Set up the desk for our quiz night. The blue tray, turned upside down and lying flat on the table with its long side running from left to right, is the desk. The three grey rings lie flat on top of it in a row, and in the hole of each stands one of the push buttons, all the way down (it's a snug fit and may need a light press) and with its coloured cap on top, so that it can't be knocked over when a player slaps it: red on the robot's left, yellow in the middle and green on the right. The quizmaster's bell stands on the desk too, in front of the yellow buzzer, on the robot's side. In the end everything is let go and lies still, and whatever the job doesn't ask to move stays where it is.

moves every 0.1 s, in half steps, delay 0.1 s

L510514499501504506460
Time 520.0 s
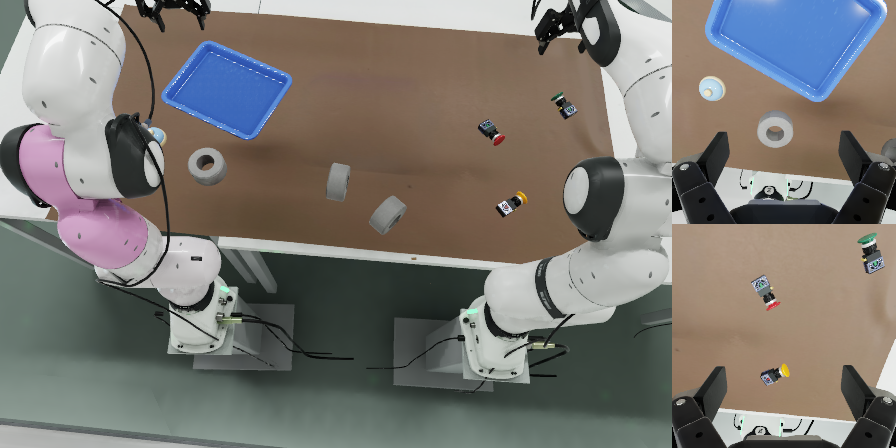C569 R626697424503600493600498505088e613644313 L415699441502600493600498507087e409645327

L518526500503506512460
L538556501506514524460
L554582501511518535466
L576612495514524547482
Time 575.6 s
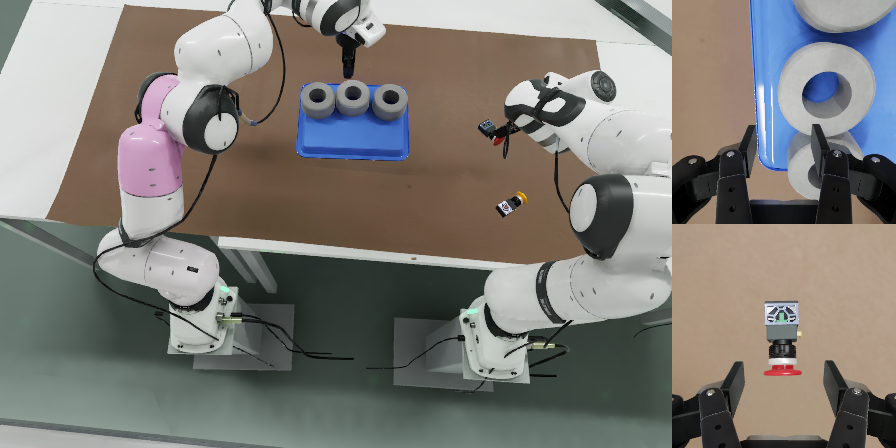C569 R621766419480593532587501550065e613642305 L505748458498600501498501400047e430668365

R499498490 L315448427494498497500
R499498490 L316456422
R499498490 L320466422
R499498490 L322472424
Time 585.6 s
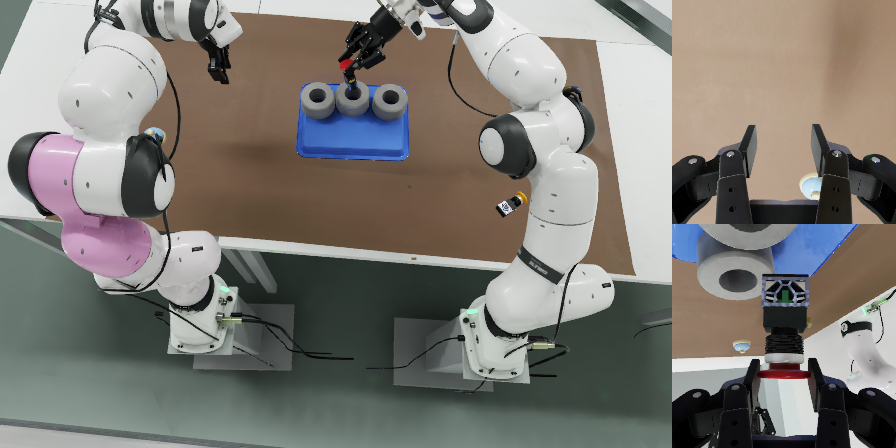C569 R499729445427556460533478408041e594679360 L431732437500600498499498400047e414644321

R395540542453544510490
R434560530467530507490
R464568525476520506490
R486554519484512503490
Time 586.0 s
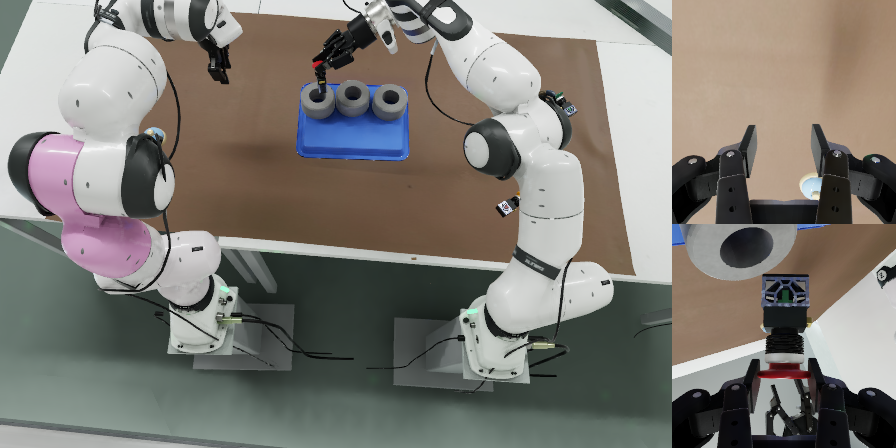C569 R487736448419547465519464409041e590686363 L431732437500600498499498400047e414644321

R495536514488508503490
R499514510492506503490
R499500510494506505490
R499494508494504505490
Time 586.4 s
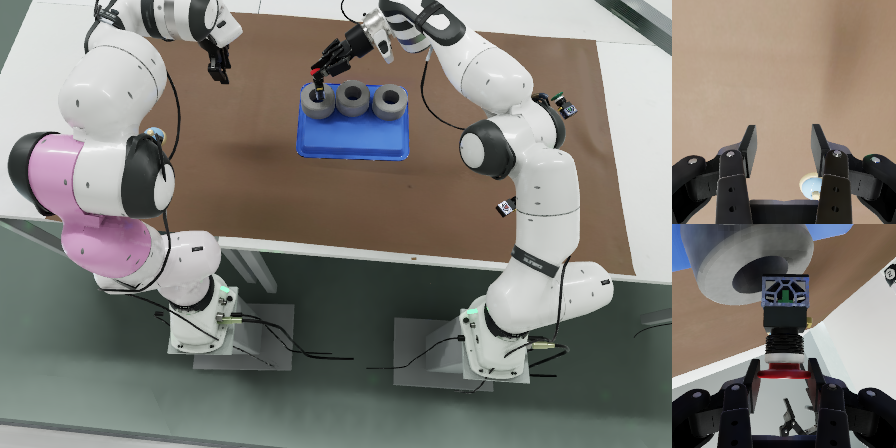C569 R486743449418546466516461409041e590689364 L431732437500600498499498400047e414644321

R499494508494504505490
R499494506494504503490
R499494506494504503490
R501496506494504503490
R501498506494504503490
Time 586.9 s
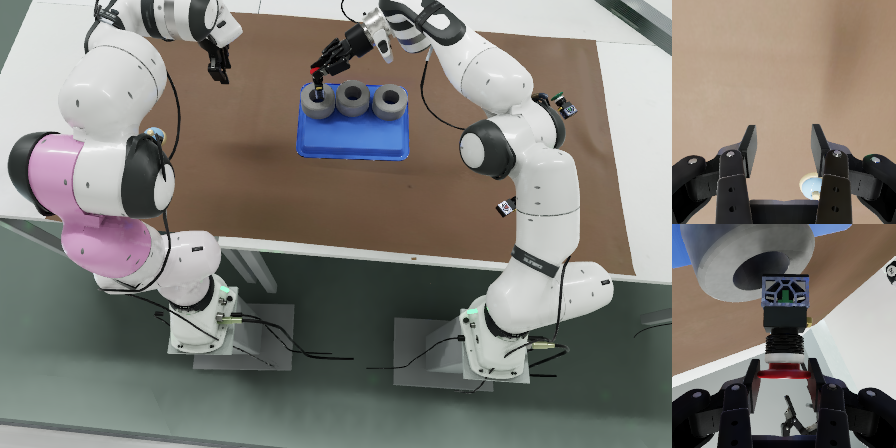C569 R485742449418545466516460410041e590689364 L431732437500600498499498400047e414644321

R503500506
R500502504
hold
hold
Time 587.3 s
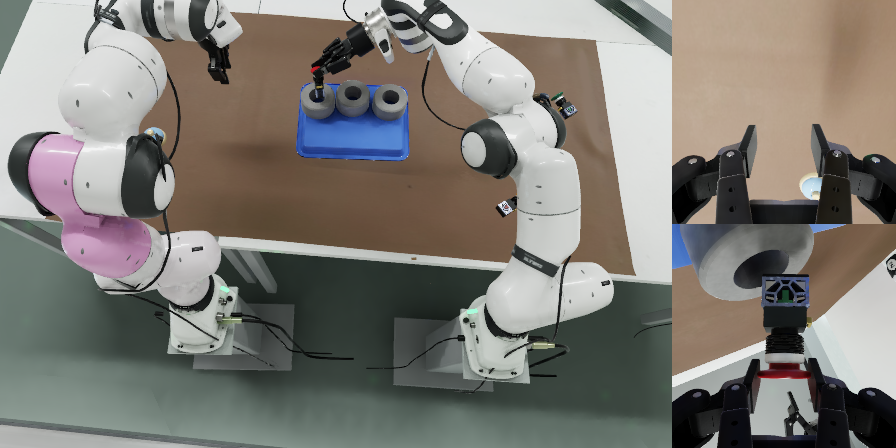C569 R486742450417544466515459410041e590689364 L431732437500600498499498400047e414644321

hold
hold
hold
hold
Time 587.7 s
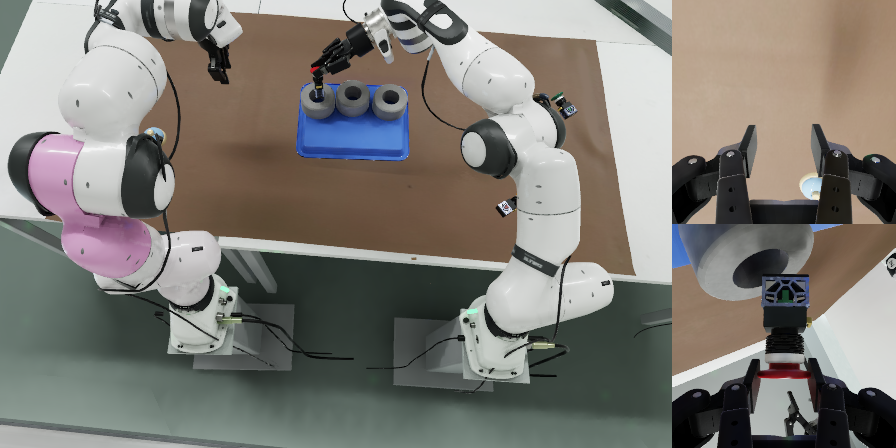C569 R485742450417544466515459410041e590690365 L431732437500600498499498400047e414644321

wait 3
R498510500502500502490
R496516500503500506490
R494518501503500508490
R496522498503500508490
R498526498505498506490
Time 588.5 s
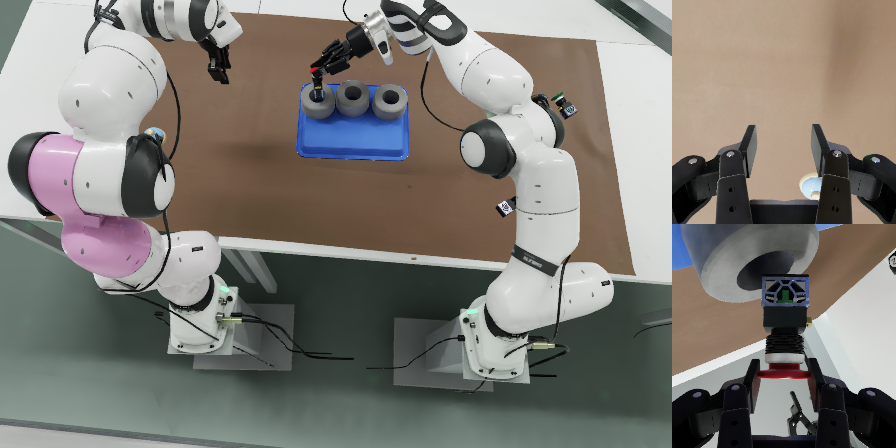C569 R485744451416542467515458410041e590691365 L431732437500600498499498400047e414644321

R502520498504498504490
R502516498504498504490
R502512502504498504490
R501506506506498503490
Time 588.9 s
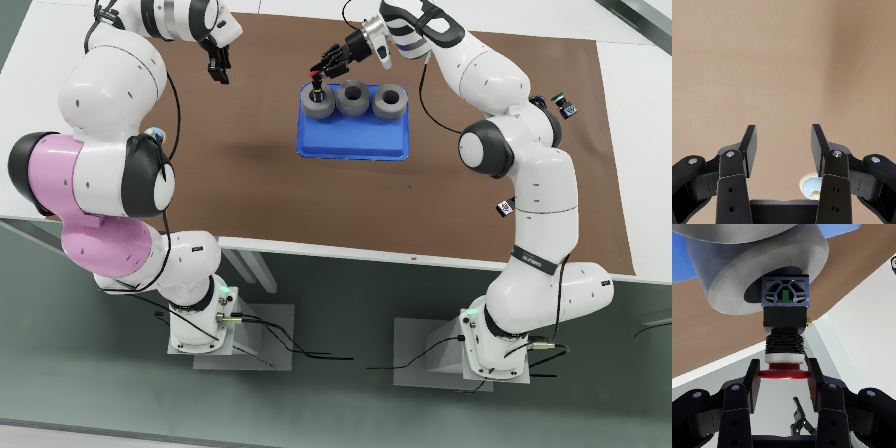C569 R485747451416542466515458411041e590693366 L431732437500600498499498400047e414644321

R499504512506498503490
R497500516506498503490
R498498518506498503490
R497498514508498503490
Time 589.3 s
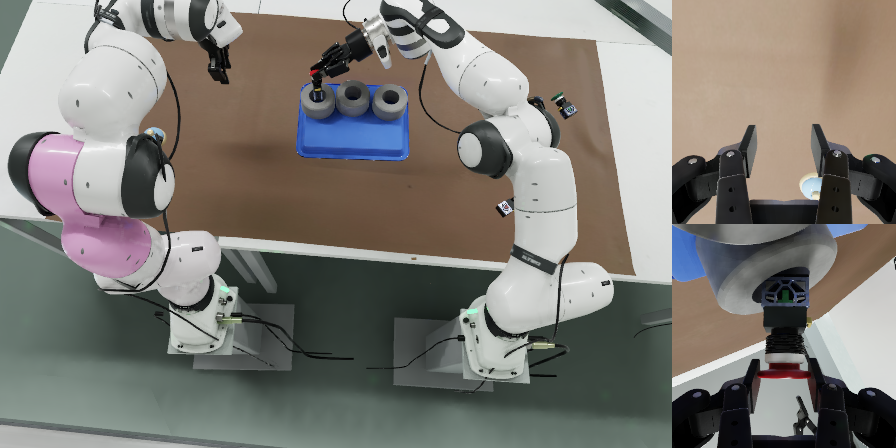C569 R485747453415541468514459410041e590694366 L431732437500600498499498400047e414644321

R497498512510496503490
R498500504518496502490
R500500498524496504490
R501504490532496503490
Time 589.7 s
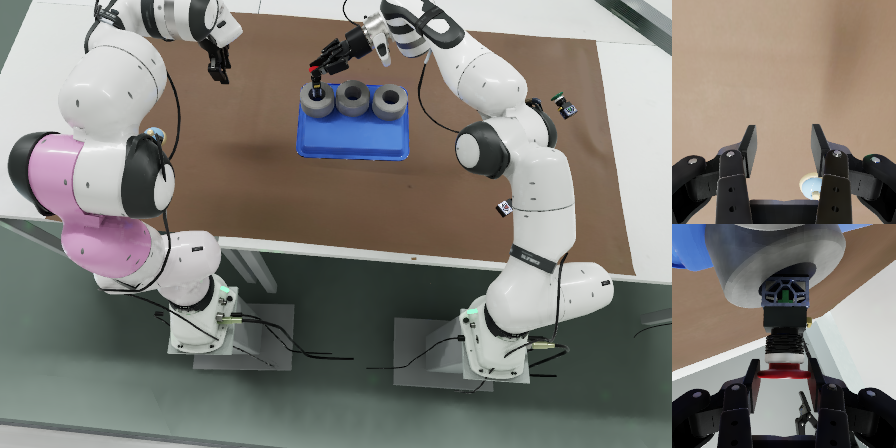C569 R484747455414541469515462409041e590695367 L431732437500600498499498400047e414644321

R504506482536498503490
R509508467538498503490
R516510458538498503490
R520508458528498499490
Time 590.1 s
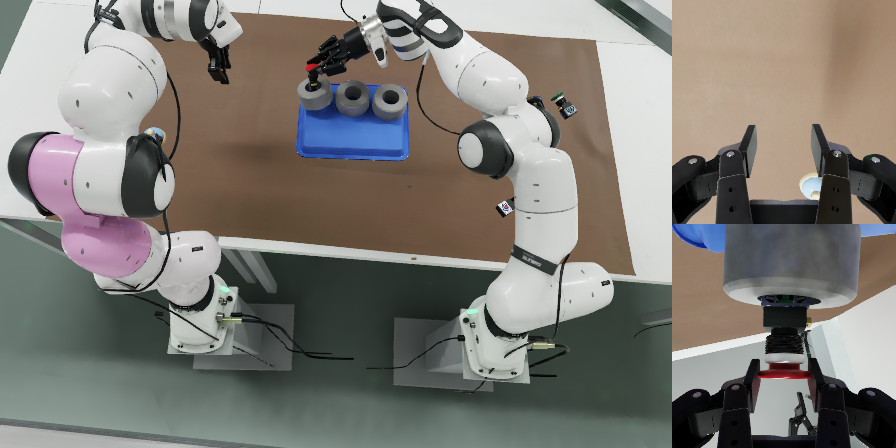C569 R482747456413542476516478404041e590691365 L431732437500600498499498400047e414644321

R524512458526498500490
R526514457524498500490
R525516462522498500490
R525518462516498501490
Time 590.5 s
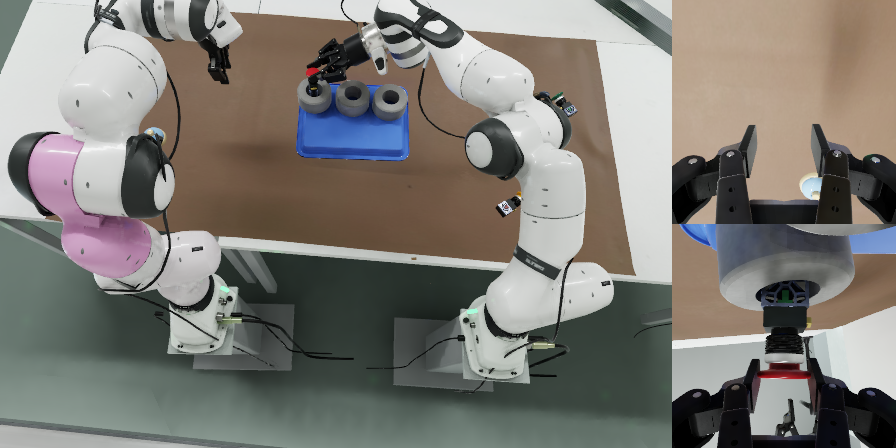C569 R482748453412544481516490402041e591684362 L431732437500600498499498400047e414644321

R523518468512498499490
R522518472508498499490
R518520476
R516520480504498500490
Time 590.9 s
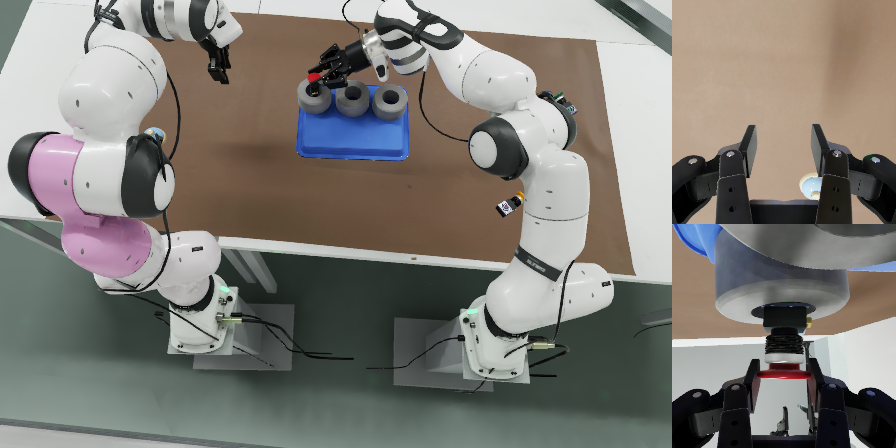C569 R483752451412545483516494402041e591682361 L431732437500600498499498400047e414644321

R514520483502498498490
R513522487
R513526487
R513530489
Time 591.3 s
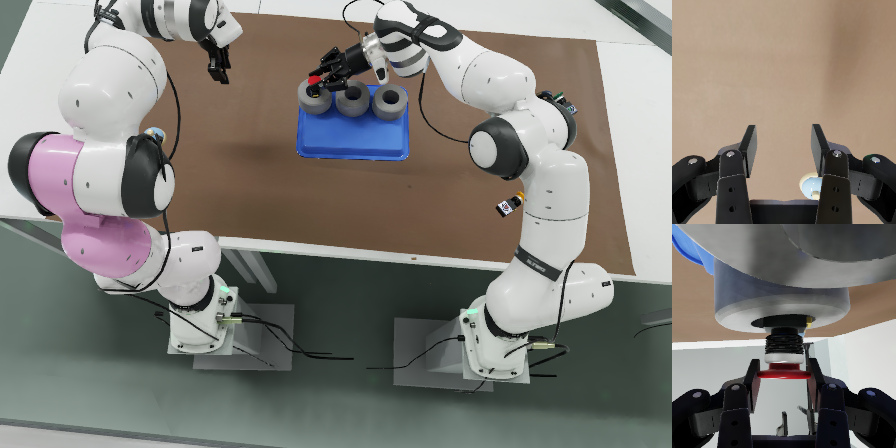C569 R483754451412545483516493402041e591682361 L431732437500600498499498400047e414644321

R513532485506496499490
R512532483512496501490
R512530483516496503490
R512528481518498502490
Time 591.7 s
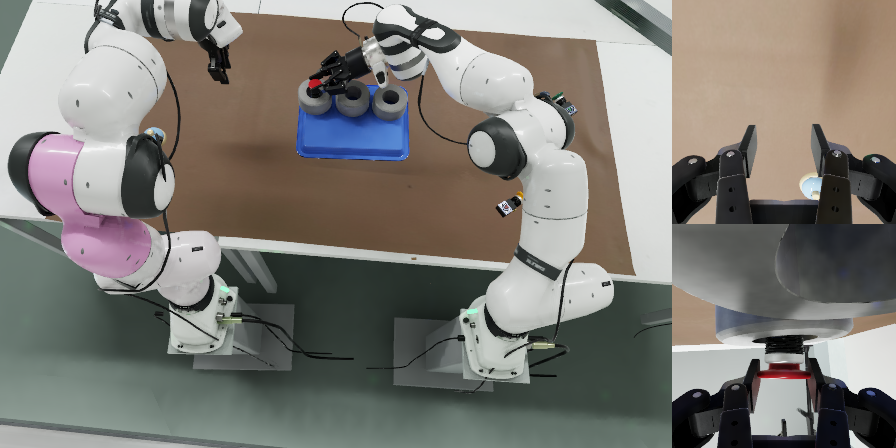C569 R483757450412545483516494402041e591683361 L431732437500600498499498400047e414644321

R516528480514498499490
R518526480510498497490
R520526480508498495490
R520526480508498495490
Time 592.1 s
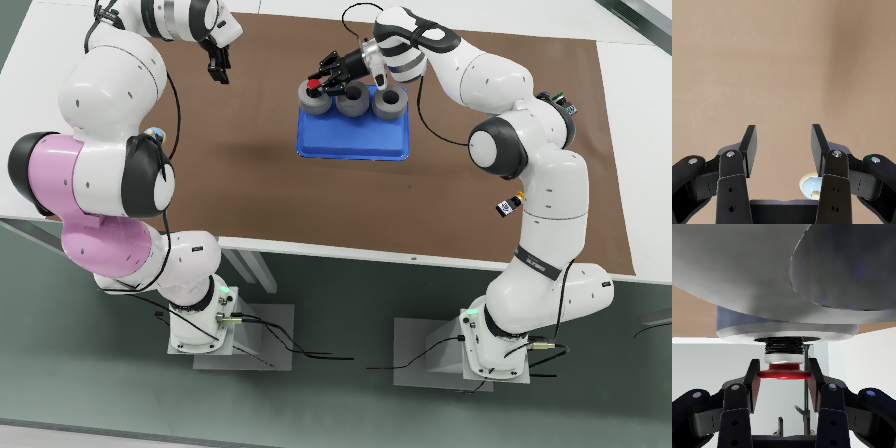C569 R483757450411543484517498401041e592683361 L431732437500600498499498400047e414644321

R520526480508498495490
R520526480506498495490
R520526480506500495490
R520526480506500495490
R517516484506498495490 L484508497500500500540
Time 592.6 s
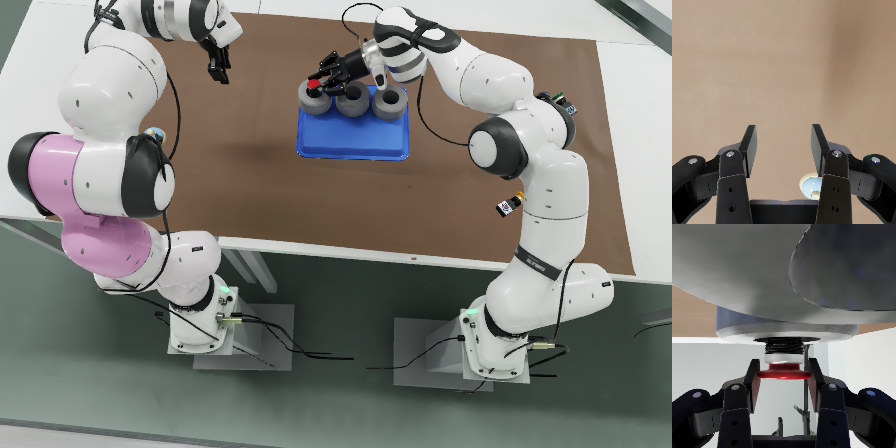C569 R482757450411543485517499401041e592683361 L431732437500600498499498400047e414644321

R513506487506498495490 L469516493500500500540
R511504489506498495490 L434532482500500500540
R511500491506498495490 L403550473500500500528
R511500491506498495524 L366568462502502500515
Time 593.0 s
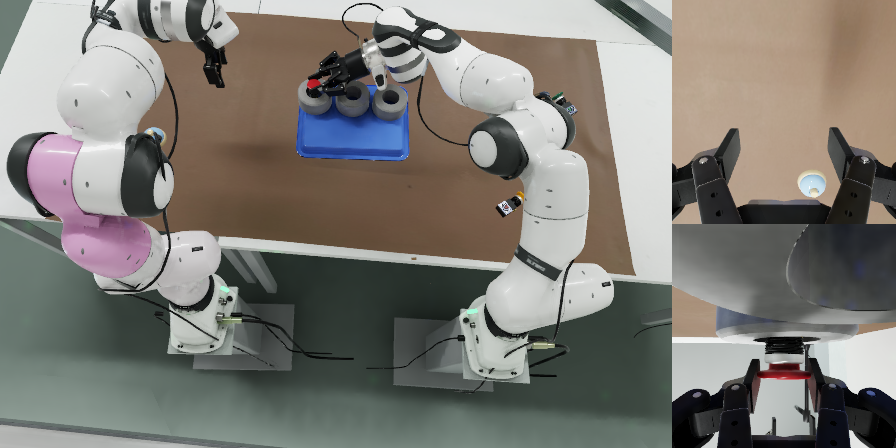C569 R482757450411543485516499401041e592683361 L425735436499600497500497400085e413644321

R511500491506498495524 L343578454
R511500491506498495524 L332582445506504499500
R511498489506498495517 L332582441506504499500
R509482489506498495506 L336580441506504501500
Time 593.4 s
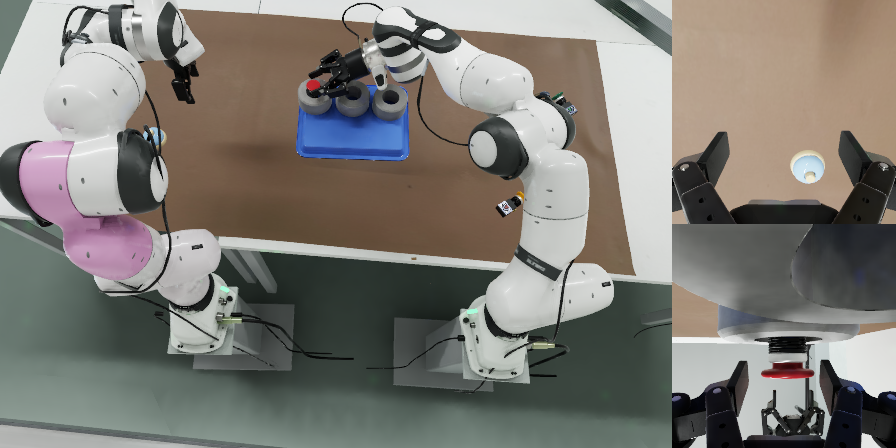C569 R483756451411544485516499401065e592682361 L401746431500600496500496400087e411643320

R509468487506498495500 L340578442506504501500
R527442486504498496500 L357572447506504501500
R543422482 L369566454506504499500
R594426477 L400566465
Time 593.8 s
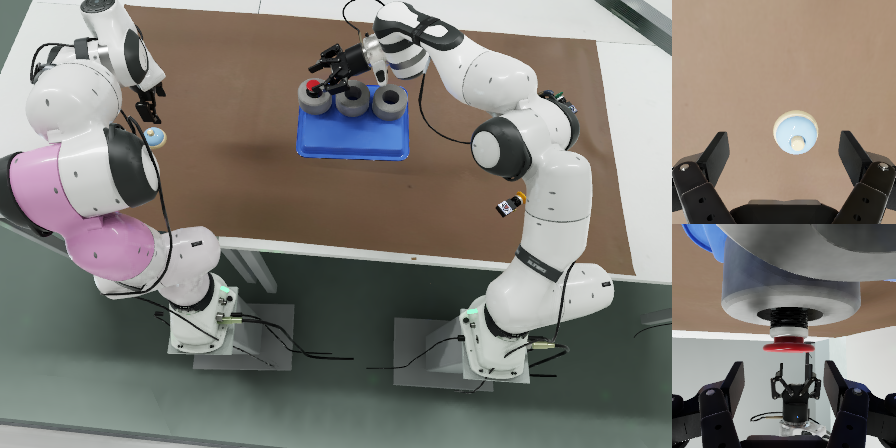C569 R483751451411544486516502401065e593679359 L380756424500600497500497400087e408643319

R640436467498496496500 L426568477
R675450460496496496500 L459562488
R691458456496496496500 L480554496
R690462452 L490536499
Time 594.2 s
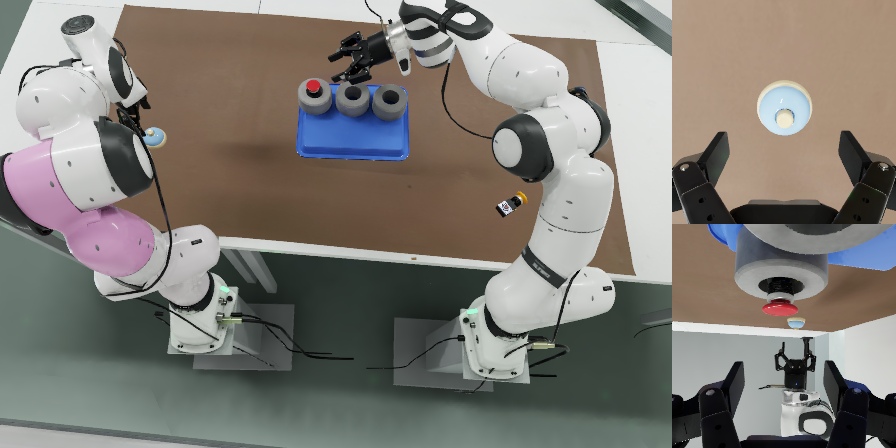C569 R504739450412545487516502401065e601668352 L369765421500600498500498400087e406644321

R684464451 L490522499
R678468450 L492512497
R676472452 L492508497
R676476452 L492508497
